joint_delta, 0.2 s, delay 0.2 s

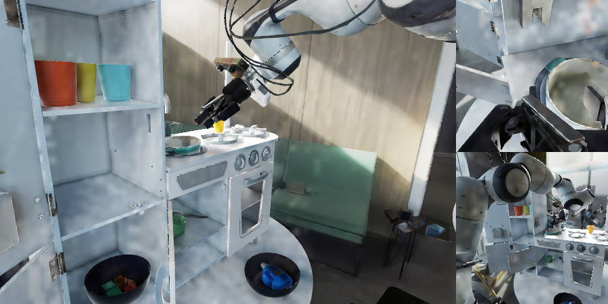R joints -27 21 13 -91 48 103 69, 678 9 540, 16 77 -62, 98 -18 4, 55. Camera 46 472 672, 72 -64 -27, -66 -75 4

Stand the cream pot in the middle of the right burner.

R522557501527485502467501
